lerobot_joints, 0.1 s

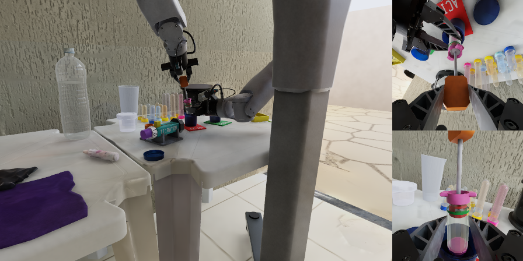R joints -53 -72 -16 -64 45 -34 -55, 471 14 81, 95 29 -10, 31 -94 16, 28. L joints -2 -48 34 -100 74 -14 -10, 479 36 199, 42 -52 -75, 64 75 -16, 32. Camera -316 613 254, 75 -61 -27, -63 -78 -1
{"right_j1.pos": -53.4, "right_j2.pos": -72.5, "right_j3.pos": -16.1, "right_j4.pos": -63.6, "right_j5.pos": 44.7, "right_j6.pos": -33.7, "right_j7.pos": -55.2, "right_grip.pos": 34, "left_j1.pos": -2.2, "left_j2.pos": -47.5, "left_j3.pos": 34.1, "left_j4.pos": -100.2, "left_j5.pos": 74.5, "left_j6.pos": -13.8, "left_j7.pos": -9.8, "left_grip.pos": 39}

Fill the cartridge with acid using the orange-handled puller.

{"right_j1.pos": -53.4, "right_j2.pos": -72.4, "right_j3.pos": -16.1, "right_j4.pos": -63.8, "right_j5.pos": 44.7, "right_j6.pos": -33.5, "right_j7.pos": -55.2, "right_grip.pos": 0, "left_j1.pos": 0.2, "left_j2.pos": -49.0, "left_j3.pos": 30.3, "left_j4.pos": -104.9, "left_j5.pos": 62.5, "left_j6.pos": -9.3, "left_j7.pos": -27.9, "left_grip.pos": 0}
